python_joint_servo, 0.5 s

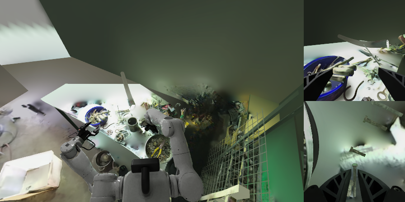R joints 17 -97 -69 -62 63 -3 56, 473 -58 21, -9 -6 -99, 82 56 -11, 12. L joints 83 -70 -138 -104 8 39 -76, 463 426 212, 90 -33 -27, -34 -94 1, 90. Camera -84 -28 1147, 64 -2 -77, -4 -100 -1
right.servo_j([0.304, -1.692, -1.200, -1.083, 1.099, -0.054, 0.979])
right.gripper.move(0.012)
left.servo_j([1.452, -1.225, -2.401, -1.821, 0.138, 0.681, -1.323])
left.gripper.move(0.090)

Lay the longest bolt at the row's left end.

right.servo_j([0.284, -1.692, -1.206, -1.079, 1.093, -0.053, 0.955])
right.gripper.move(0.000)
